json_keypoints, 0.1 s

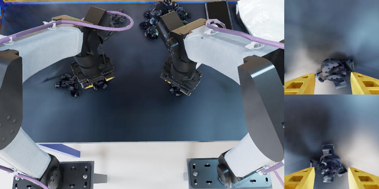R 248 -115 28, -1 -1 -100, -62 -79 1, 37. L 271 118 25, -2 0 -100, 37 -93 -1, 37. Camera -12 -23 701, 33 2 -95, -2 -100 -3
{"right": {"points": [249.8, -114.4, 148.5, 266.0, -92.5, 28.1, 230.7, -137.7, 28.8]}, "left": {"points": [272.9, 117.2, 144.6, 281.6, 91.1, 24.3, 260.5, 144.5, 24.9]}}

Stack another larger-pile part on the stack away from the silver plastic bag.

{"right": {"points": [246.0, -151.3, 196.6, 260.0, -127.7, 76.3, 231.1, -177.0, 76.9]}, "left": {"points": [265.6, 131.8, 178.3, 275.1, 105.3, 58.3, 253.6, 157.6, 58.4]}}
